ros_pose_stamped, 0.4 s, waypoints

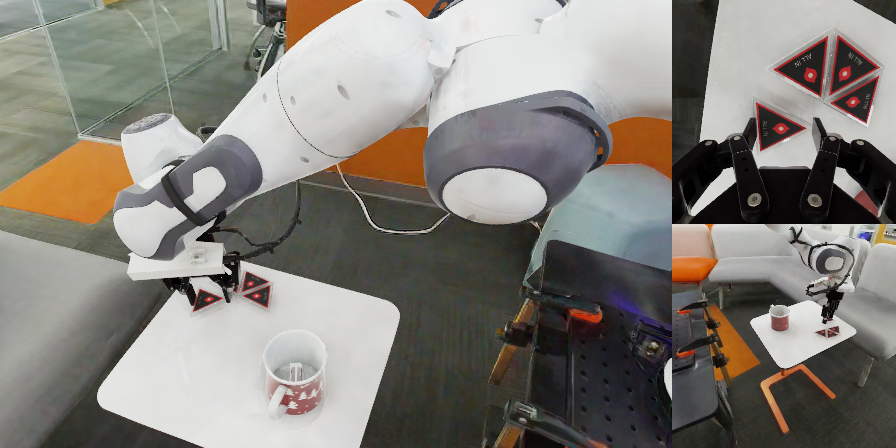R 713 -10 23, -12 -4 -99, -90 -43 12, 61. Camera 312 412 632, 29 -73 -61, -91 -40 5
pose: {position: {x: 0.7129, y: -0.0103, z: 0.0234}, orientation: {x: 0.844, y: -0.533, z: -0.039, w: 0.046}}
gripper: {position: 0.0608}

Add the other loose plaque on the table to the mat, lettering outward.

pose: {position: {x: 0.7135, y: -0.0066, z: 0.0174}, orientation: {x: 0.838, y: -0.541, z: -0.037, w: 0.058}}
gripper: {position: 0.0210}
